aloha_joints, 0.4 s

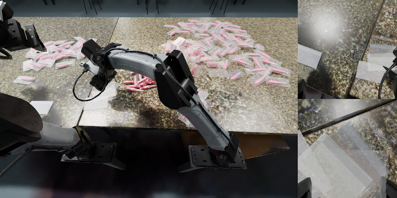R joints 58 143 131 -49 -3 -9, 310 256 77, 22 45 -87, 93 -38 4, 75. L joints 36 76 99 -84 7 11, 233 405 314, 46 19 -87, 39 -92 1, 98. Camera -90 0 548, 55 3 -83, 4 -100 -2
[0.625, 1.327, 1.736, -1.474, 0.116, 0.193, 1.00, 1.016, 2.493, 2.295, -0.855, -0.048, -0.165, 0.76]

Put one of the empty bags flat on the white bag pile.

[0.626, 1.327, 1.736, -1.474, 0.116, 0.191, 1.00, 1.036, 2.689, 2.492, -0.887, -0.094, -0.176, 0.74]
